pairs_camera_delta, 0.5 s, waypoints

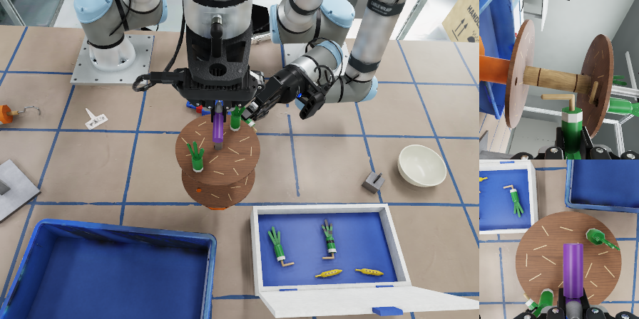R -34 -75 510, -6 50 86, -100 -2 -6, 15. L 12 -93 677, -70 58 -41, 19 -40 -89, 18. Camera 813, 6 -50 -86

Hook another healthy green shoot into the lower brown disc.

R: position x=+0 y=+0 z=+0 rotation rx=+0.0 ry=+0.4 rz=+0.7 grip=-15 | L: position x=-30 y=+30 z=-5 rotation rx=+0.2 ry=-0.1 rz=+0.1 grip=-18
